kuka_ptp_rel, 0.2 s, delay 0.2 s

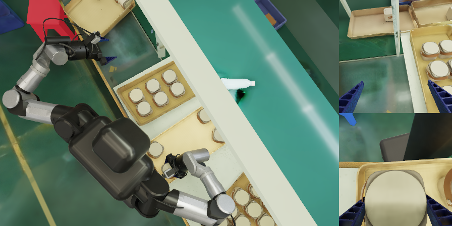R joints -54 -78 79 -128 86 -70 -19, 89 -221 87, -56 14 -82, 24 97 0, 82. L joints 45 66 59 -121 109 51 119, 343 429 338, 77 -29 -57, -36 -93 -2, 103. Camera 160 -156 1404, 13 12 -98, 68 -73 0

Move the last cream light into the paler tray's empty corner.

R: PTP_REL {A1 -0.14, A2 -0.01, A3 0.18, A4 0.10, A5 -0.07, A6 0.10, A7 -0.13}
R: GRIP(41.4)
